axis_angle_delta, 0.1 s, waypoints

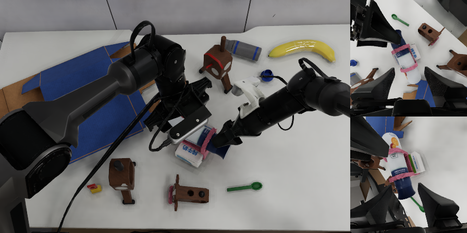R 256 -96 112, -15 65 -75, 52 -59 -62, 62. L 279 -3 150, -15 -15 -98, -61 79 -3, 74. Camera -11 -21 851, 40 5 -92, 1 -100 -5

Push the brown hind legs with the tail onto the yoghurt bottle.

right position: -2.6 -1.1 3.6; rotation: -0.76 -0.64 -0.11 4.4; gripper: 6.2
left position: 0.8 0.7 -1.2; rotation: 0.85 0.17 0.49 2.4; gripper: 7.5
